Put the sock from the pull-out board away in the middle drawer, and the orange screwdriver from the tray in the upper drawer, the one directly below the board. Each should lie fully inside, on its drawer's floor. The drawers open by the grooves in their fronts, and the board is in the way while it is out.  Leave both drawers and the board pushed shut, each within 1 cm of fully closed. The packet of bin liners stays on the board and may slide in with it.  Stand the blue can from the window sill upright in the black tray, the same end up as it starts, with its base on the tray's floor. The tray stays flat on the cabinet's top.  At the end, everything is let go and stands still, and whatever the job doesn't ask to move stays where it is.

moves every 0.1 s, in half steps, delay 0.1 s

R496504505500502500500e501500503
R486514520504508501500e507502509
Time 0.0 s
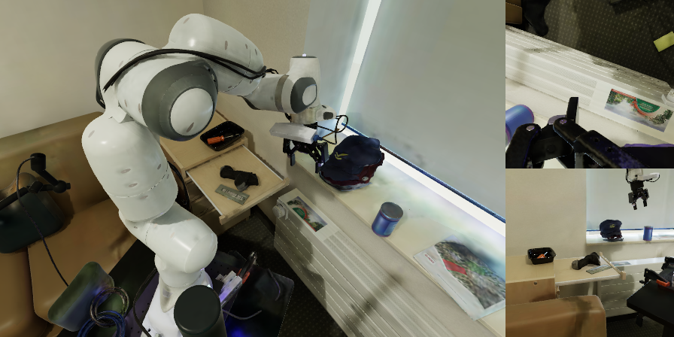C544 R542658414509596475423522559089e462549349

R470528544507516505500e513504522
R450548573510526506500e519508538
R432564596512536509500e526512555
R418578614512546509500e528518571
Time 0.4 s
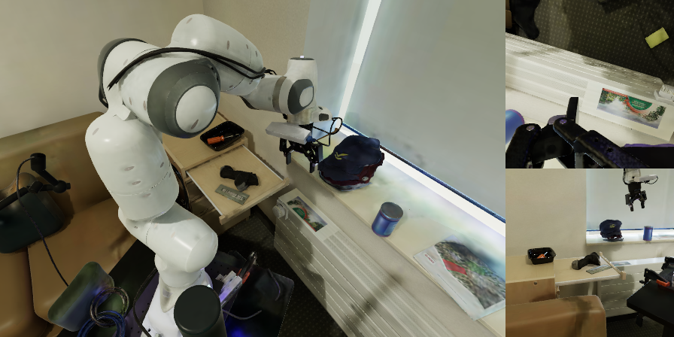C544 R538662419505597478427519566089e462549351

R404588628511556511500e524522587
R397594636509564510500e515530603
R392596638506570507500e500536614
R390596637501574503500e482540622
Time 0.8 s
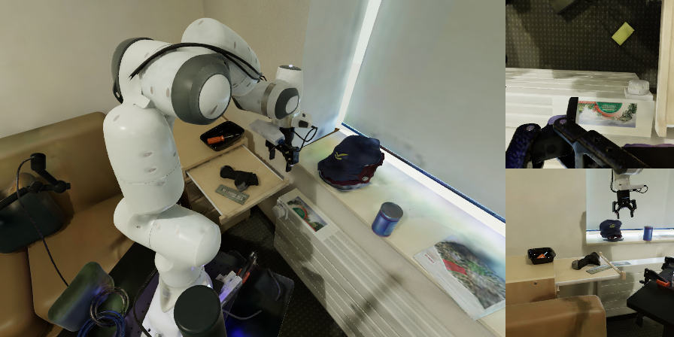C544 R521675437494599484446510584089e465552361

R392596632499578497500e463546625
R397592625498580493500e446552621
R404586619498580488500e429554614
R413576612500578485500e415556602
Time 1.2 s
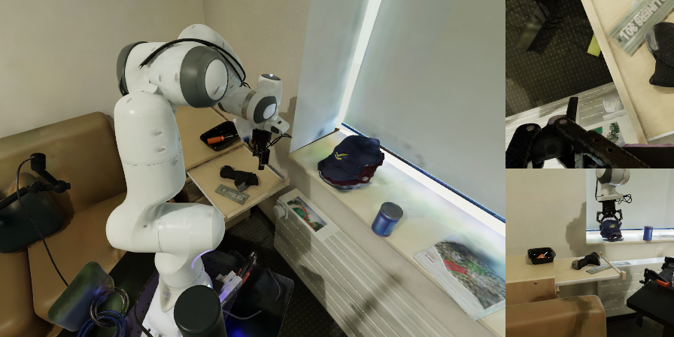C544 R502690455488599489481509598089e460557377

R420566606501574481500e405558589
R429554599504570480500e400556574
R438542592505564481500e399554559
R449530581507556481500e404550546
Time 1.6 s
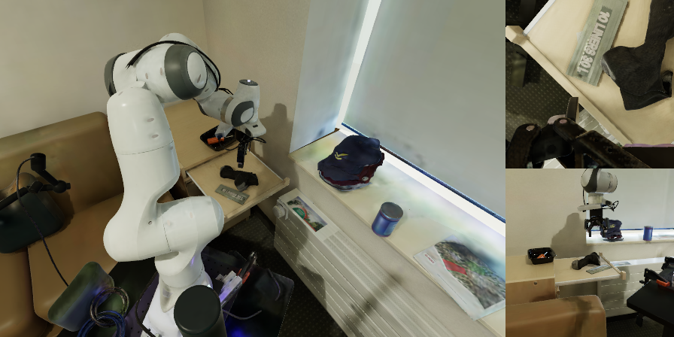C544 R487700470492599493518508598089e447564388

R459518570508548484500e416544533
R473510558510538487500e431536522
R486504542508526490500e451526515
R498500527505516493500e470516510
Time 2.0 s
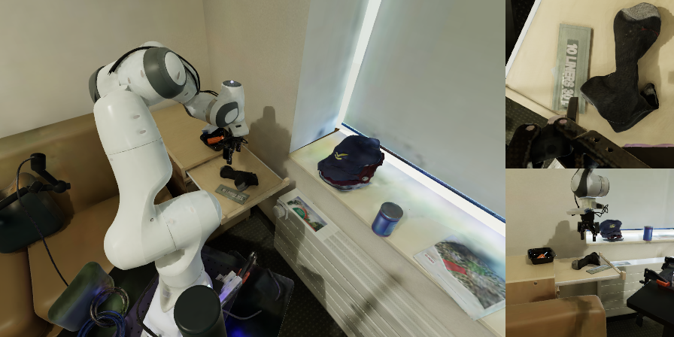C544 R478703479498600498539503592089e436569393

R507498516503510497500
R508496512503508499500
R507494509503506499500
R503494510
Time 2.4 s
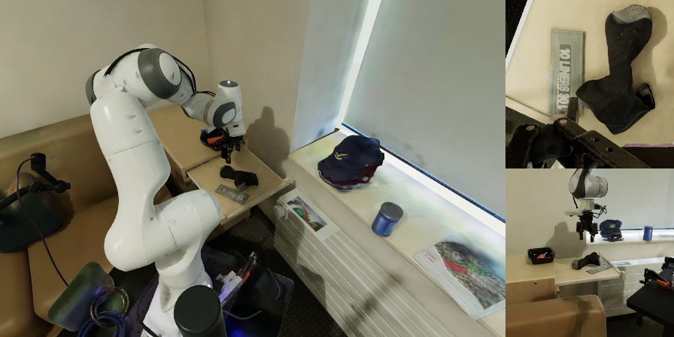C544 R478704480500600499542501591089e433571394

R501496509
R499496508
R500498504
hold
